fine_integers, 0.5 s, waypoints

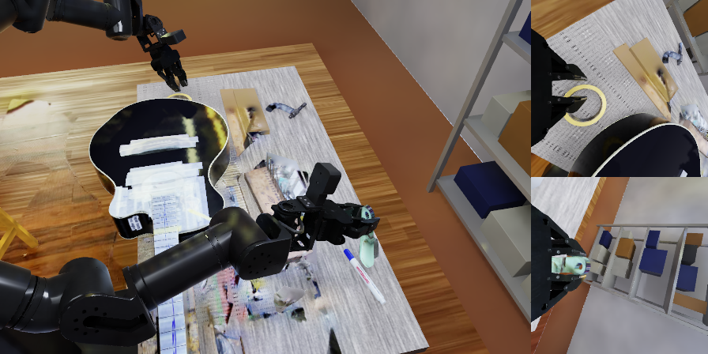R 763 -121 160, 93 16 -34, 24 -95 21, 34. L 404 607 54, 34 -35 -87, -70 -71 1, 29. Camera 440 -581 855, 14 66 -74, 98 -21 0
76321,-12102,16020,24995,4988,17855,3357,40434,60721,5402,26467,-10779,6877,2937

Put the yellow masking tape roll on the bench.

72896,-13029,15906,25110,4945,17510,0,40464,60880,9860,26481,-10782,7009,2980
